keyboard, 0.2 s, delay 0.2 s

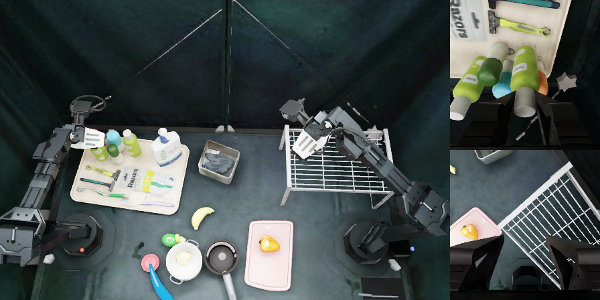R 241 993 490, -12 99 12, 68 0 73, 54. L -426 1160 593, 5 92 39, -100 1 10, 26. Camera 1304, 1 90 44, 100 -1 0

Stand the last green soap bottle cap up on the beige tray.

L> f1 x10
